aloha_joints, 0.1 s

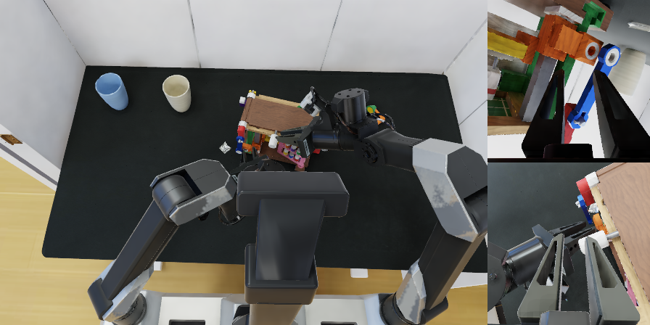R joints 28 103 -64 -6 33 -6, 358 -43 215, 26 82 -50, 79 -48 -38, 21. L joints -54 131 -55 -46 58 129, 375 38 78, 89 12 -45, -30 88 -36, 27. Camera -30 40 968, 39 1 -92, 1 -100 -1
[-0.948, 2.291, -0.960, -0.809, 1.006, 2.243, 0.29, 0.495, 1.795, -1.113, -0.111, 0.572, -0.109, 0.23]

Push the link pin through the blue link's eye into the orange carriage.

[-0.972, 2.266, -0.944, -0.776, 1.025, 2.218, 0.30, 0.495, 1.795, -1.113, -0.111, 0.572, -0.109, 0.23]
